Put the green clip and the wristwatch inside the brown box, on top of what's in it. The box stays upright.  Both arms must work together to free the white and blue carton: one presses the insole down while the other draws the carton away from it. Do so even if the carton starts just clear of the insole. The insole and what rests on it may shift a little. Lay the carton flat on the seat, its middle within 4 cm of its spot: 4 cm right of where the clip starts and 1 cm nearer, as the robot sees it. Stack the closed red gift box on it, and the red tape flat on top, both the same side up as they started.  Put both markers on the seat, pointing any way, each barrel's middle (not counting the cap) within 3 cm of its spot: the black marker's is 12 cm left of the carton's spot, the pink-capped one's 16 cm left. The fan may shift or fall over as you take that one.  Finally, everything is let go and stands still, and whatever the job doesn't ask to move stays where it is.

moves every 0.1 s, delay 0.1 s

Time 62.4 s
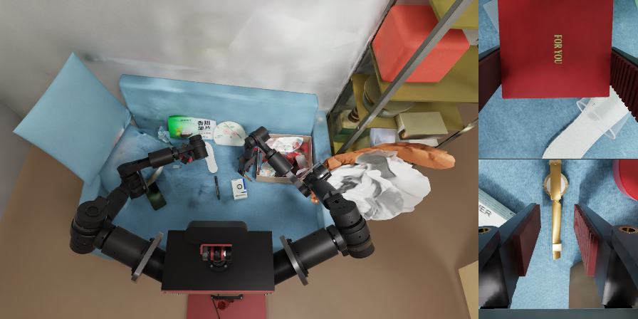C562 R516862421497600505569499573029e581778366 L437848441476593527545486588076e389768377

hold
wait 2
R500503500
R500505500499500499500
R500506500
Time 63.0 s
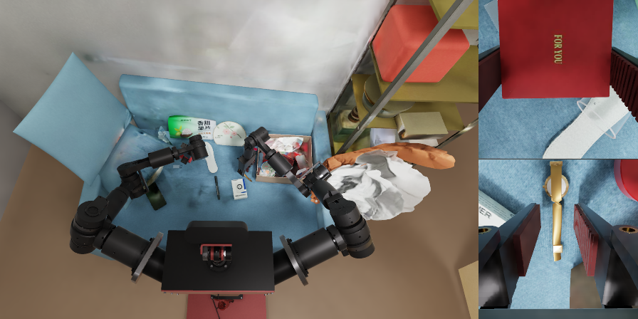C562 R517864420498600504569499573029e581778366 L437848441476593527545486588076e389768377

R500505500
R500504500
R500505500
R500504500
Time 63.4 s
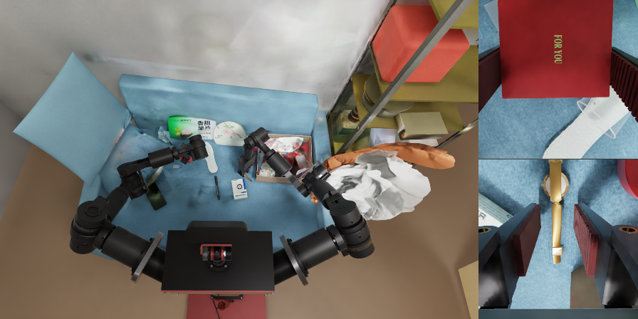C562 R516865421498600504569499573029e580778366 L437848441476593527545486588076e389768377

R500503500
R500502500
R500503500
R500503499
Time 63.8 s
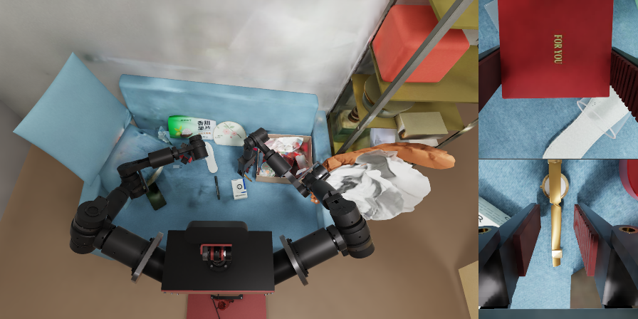C562 R516866421498600504569499573029e580778366 L437848441476593527545486588076e389768377

R500503499
R500503500500501500500
R500502500
R500502500
